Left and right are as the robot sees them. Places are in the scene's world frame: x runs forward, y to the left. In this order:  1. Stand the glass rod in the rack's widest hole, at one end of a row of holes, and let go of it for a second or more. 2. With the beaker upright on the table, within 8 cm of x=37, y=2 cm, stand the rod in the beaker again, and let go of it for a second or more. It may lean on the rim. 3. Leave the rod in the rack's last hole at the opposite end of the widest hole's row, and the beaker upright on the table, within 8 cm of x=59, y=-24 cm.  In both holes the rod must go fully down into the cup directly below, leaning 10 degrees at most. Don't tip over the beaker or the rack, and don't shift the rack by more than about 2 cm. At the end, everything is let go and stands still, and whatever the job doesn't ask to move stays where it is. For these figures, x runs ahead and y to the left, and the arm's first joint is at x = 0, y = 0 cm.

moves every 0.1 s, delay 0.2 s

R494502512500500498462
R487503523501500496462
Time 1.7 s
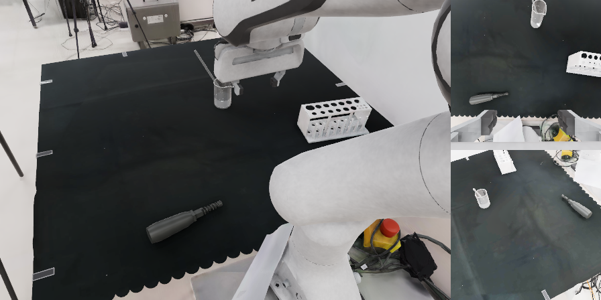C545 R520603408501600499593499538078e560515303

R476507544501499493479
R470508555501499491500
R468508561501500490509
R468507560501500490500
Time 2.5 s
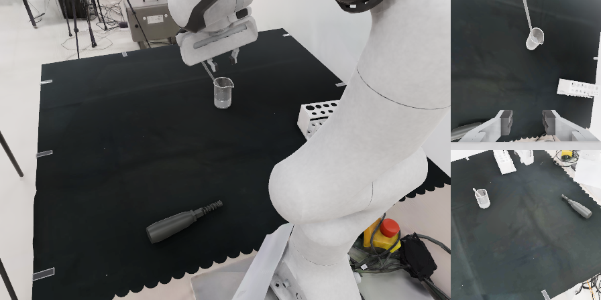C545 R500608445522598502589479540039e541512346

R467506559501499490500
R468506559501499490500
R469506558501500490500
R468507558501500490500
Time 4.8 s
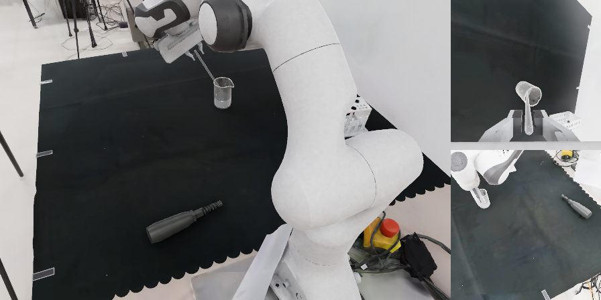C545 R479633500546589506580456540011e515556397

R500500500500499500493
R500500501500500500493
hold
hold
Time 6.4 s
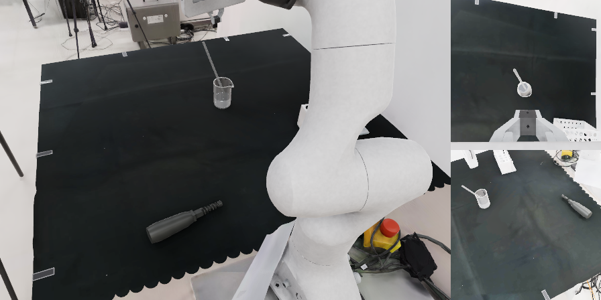C545 R496601500507599508591490540000e536531386

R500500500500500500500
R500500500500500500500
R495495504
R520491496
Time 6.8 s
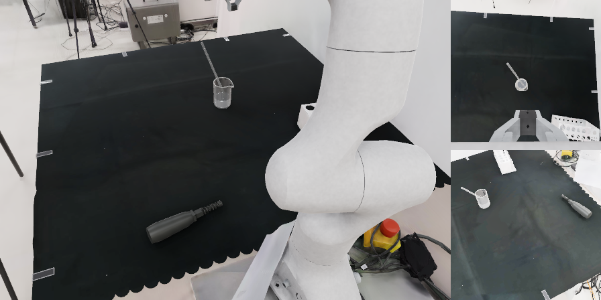C545 R504593498499600508592498540000e542525379

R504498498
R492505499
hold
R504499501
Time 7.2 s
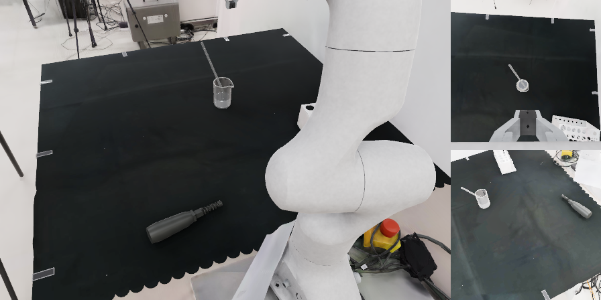C545 R505591498498600508592499540000e541525380

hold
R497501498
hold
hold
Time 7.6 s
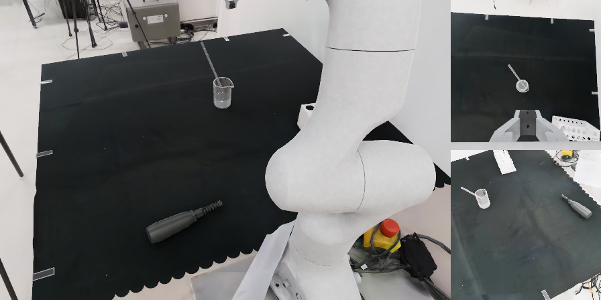C545 R505591498498600508592499540000e541525380

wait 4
R494510503500500497540
R488520506499501494540
R477536512498501489531
R473544516498502487509
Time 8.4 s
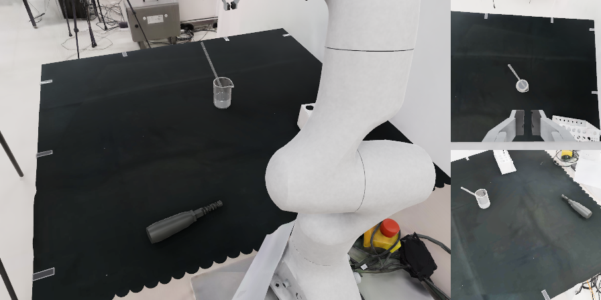C545 R504594498500600508592497539020e540527381

R471546517498502486500
R473544517498502486500
R480532514498502488500
R484523511499501491500
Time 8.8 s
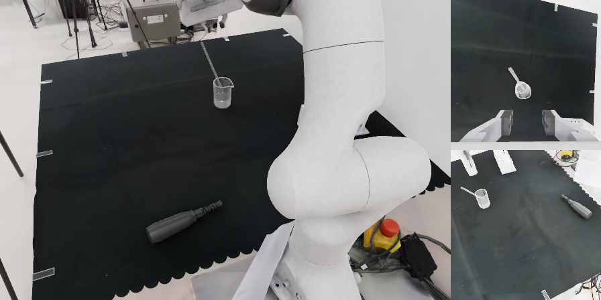C545 R492613503519598505591481538038e531539392

R494508506500501496500
R500500503
R503497501
hold
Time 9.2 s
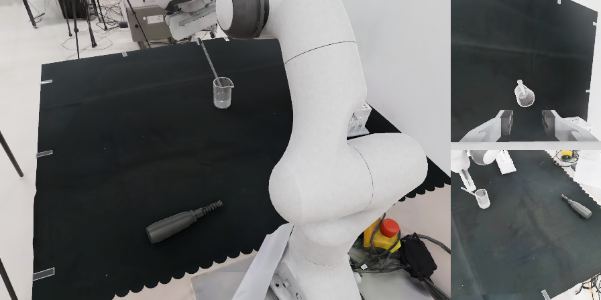C545 R486622507528596503589472537038e523551398

hold
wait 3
R498512506500500500492
R496523511500500500492
R494529515
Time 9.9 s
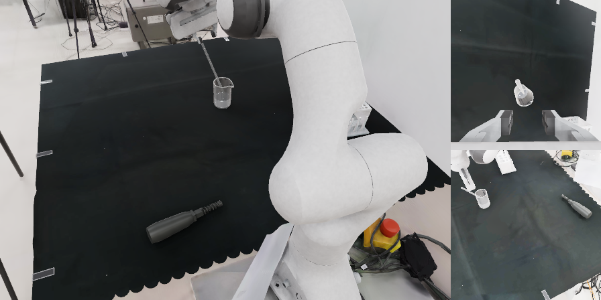C545 R487622507528596503589472537036e523552399

R494525514500499499506
R495515511
R497512508
R499505504500500499471
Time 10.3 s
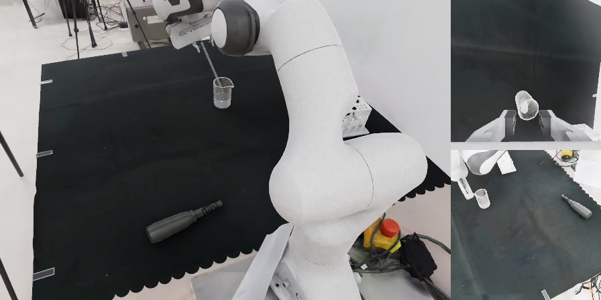C545 R485633512528596503589473537030e521563403

R500500501500500499471
R499497500500500500487
R500499500500500500493
R500500500500500500493
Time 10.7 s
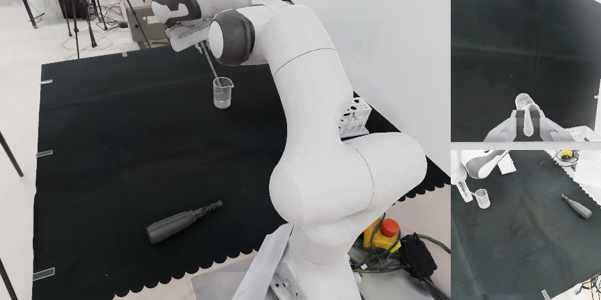C545 R484635513529596502589472537008e519568404

R500500500500500500493
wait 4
R503485497503500504493
R507471494506500508493
R516458486509500512493
R515471484508500510493
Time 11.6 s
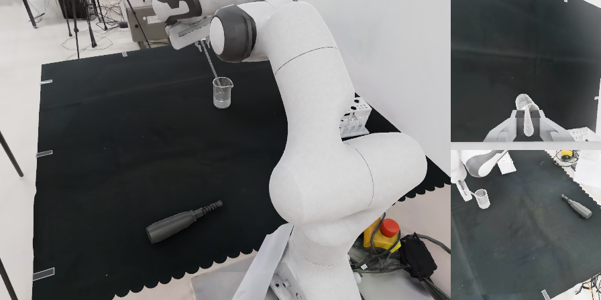C545 R484631514526597505589474536008e521563403

R517469480510500513493
R509481487507500510493
R516465484508500510493
R516458483509500512493
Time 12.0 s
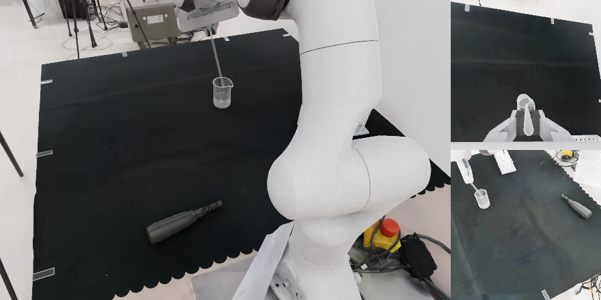C545 R491616508509598518593485533008e532538391

R523451478510500513493
R529455476507500511493
R538481474504503506493
R553501469501507502493
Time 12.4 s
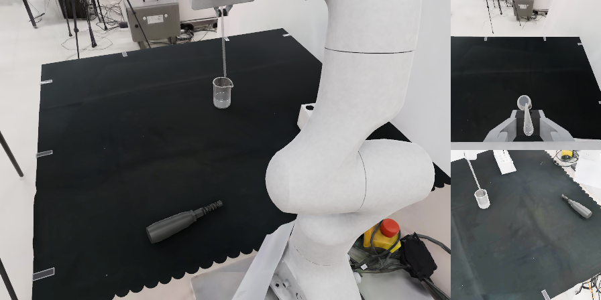C545 R500597501493595531595497531008e541523376

R562509464500508500493
R559505465501508500493
R557504465501508500493
R558506465501508500493
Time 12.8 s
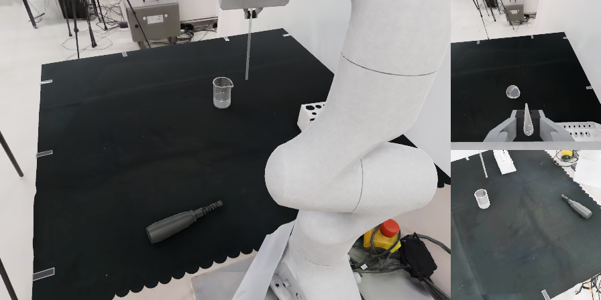C545 R523595489493594534598500521008e546515360

R559506466500508500493
R559505467500507500493
R545504474500505500493
R532504480500504500493
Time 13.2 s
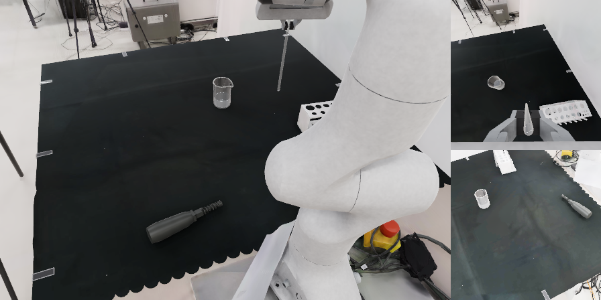C545 R550597475498594535600500507008e549511347

R512502491
R502500497
R497500500
R498500500
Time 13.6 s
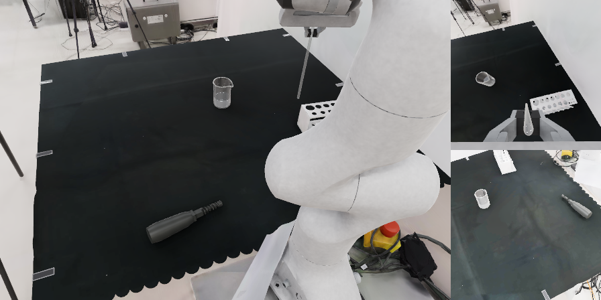C545 R562598468500594535600500502008e550510341

hold
hold
R510504501
R521507501
R531511502
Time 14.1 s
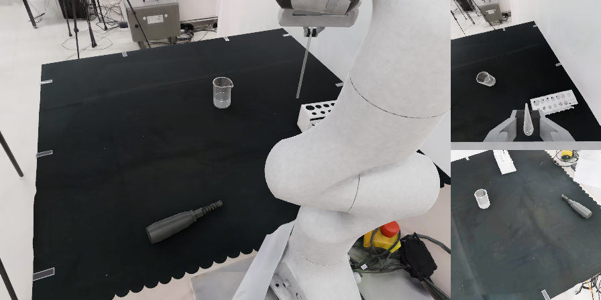C545 R562598468499594535600500502008e550510342

R530511503
R518515502
R508520501
R500532501
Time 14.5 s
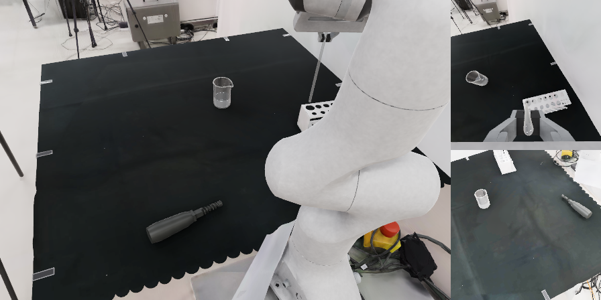C545 R573602469500594534600500502008e552510345

R500540501
R500545501
R499544501
R499532501
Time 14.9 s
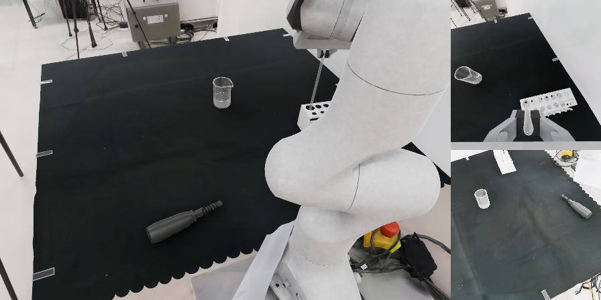C545 R574616469500594534600500502008e553512353

R499521501
R500508501
R500505500
R500505500
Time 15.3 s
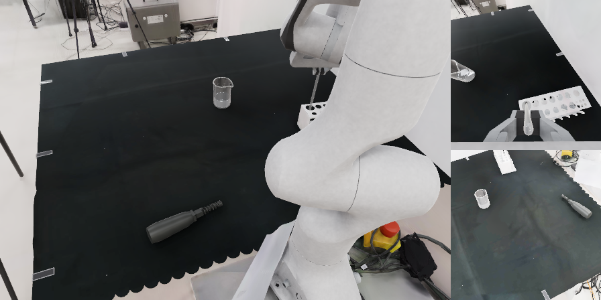C545 R574628469500594534600500502008e554515361

R500506500
R500504500
R500504499
R500504499
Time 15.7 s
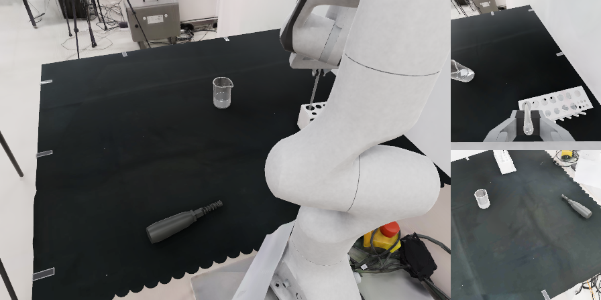C545 R574629469500594535600500502008e554515362

R500504499
R500504499
R500504499
R500504499
R500504499
R500503499
R500502499
R500502499500500500533
R500502499500500500533
R500502499500500500528
R499501500500500499506
hold
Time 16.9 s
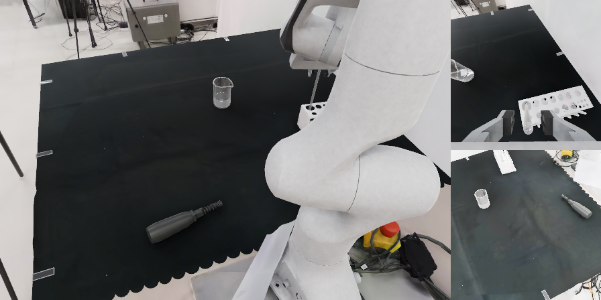C545 R574630469500594535600500502039e554515362

hold
hold
hold
hold
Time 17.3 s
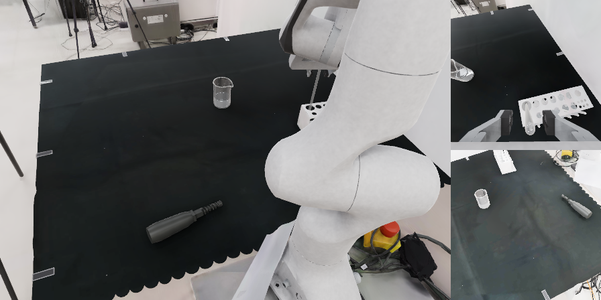C545 R574630469500594535600499502038e554515362

R500484500500500500530
R501469500500500500530
R496447497498497500516
R493439495496494499500
R475458505494490498500
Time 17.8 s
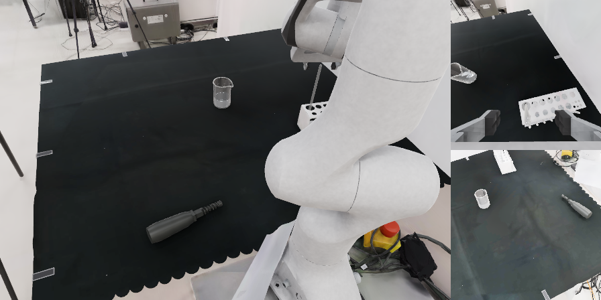C545 R574621469500594535600499503070e553513358

R459482515493487498500
R444508528493485498500
R444513531493486497500
R445518530493486497500
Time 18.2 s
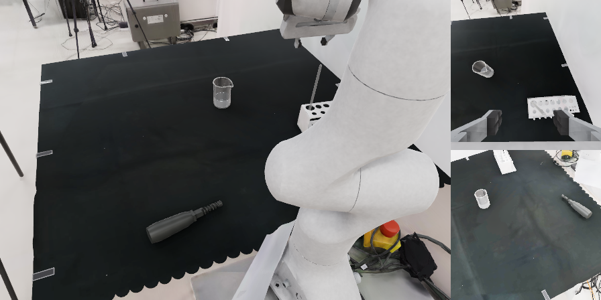C545 R561607472497596528598497520066e551512351

R445523528493486497500
R449531525493486497500
R451535524493486497500
R451538523494486498500
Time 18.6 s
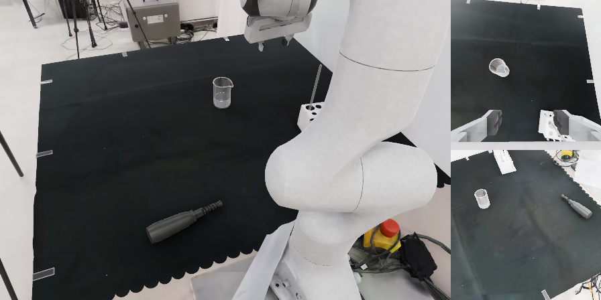C545 R536616484497598517591496542066e547518368

R451539523494486498500
R452540523493486497512
R452540523493485497512
R462538519495489498506
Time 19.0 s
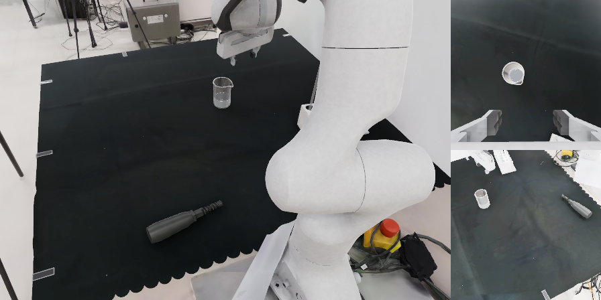C545 R517631492497600509581497559066e542528383

R473537514496492498500
R490519507498496499500
R497503504
R502492500
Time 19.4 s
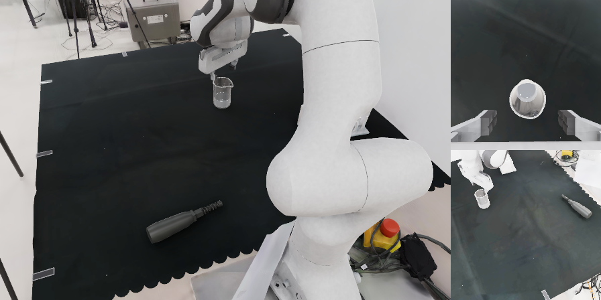C545 R500651499500600500569500573079e535545398

R501497498
hold
hold
hold
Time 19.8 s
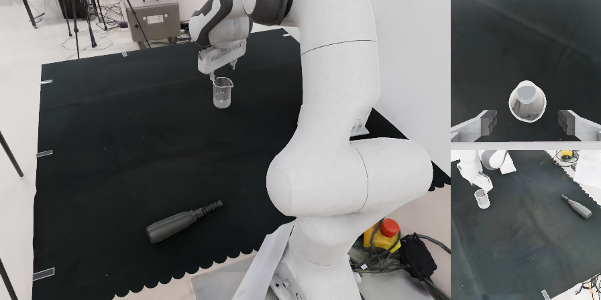C545 R500650500501600500569500573079e535546398

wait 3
R501509501
R501519502
R501522503
R500518503
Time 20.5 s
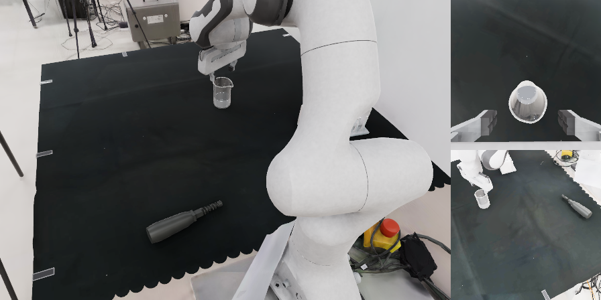C545 R500652500500600500569500573079e535547399

R500511502
R500512502
R500515501
R500516501
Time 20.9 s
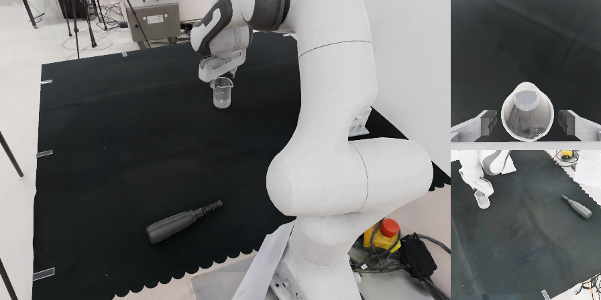C545 R500659500500600499569501573079e534551401

R500513501
R500510501
R500505501500500499495
R500502501500500499495
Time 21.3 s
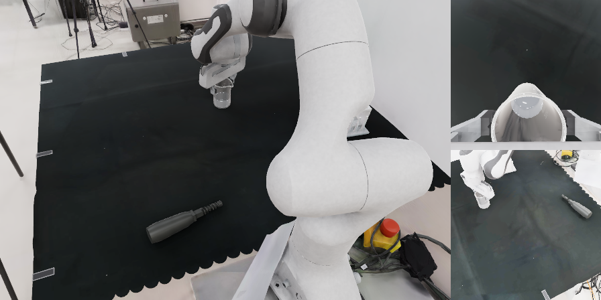C545 R500665500500600499569501573079e534554403

R500500502500500499494
R501500501501500499494
R500501501501500499494
R500501500500500499494
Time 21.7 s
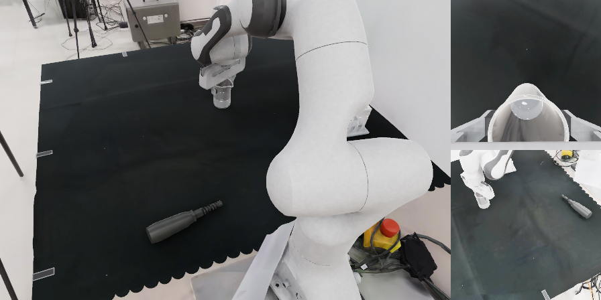C545 R500665500500600499569501573068e534554403

R500501500500500500495
R501501500500500500495
R500501500500500500507
hold
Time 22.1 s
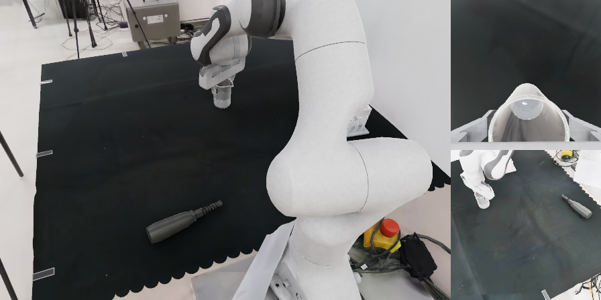C545 R500665500500600500569500573066e534554403

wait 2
R500490500
R500479500
R503474485500502500500
R505477469500503500500
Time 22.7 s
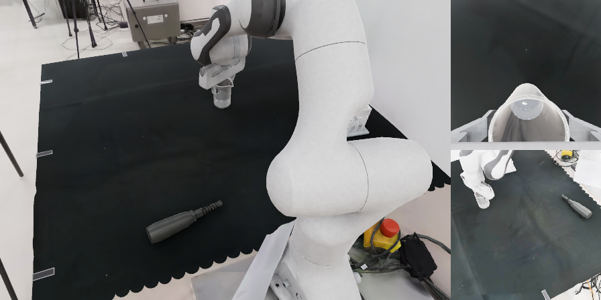C545 R500665500500600500569500573066e534554403

R507490451500504500500
R507496445501505501500
R508497441501506501500
R508496442501506501500
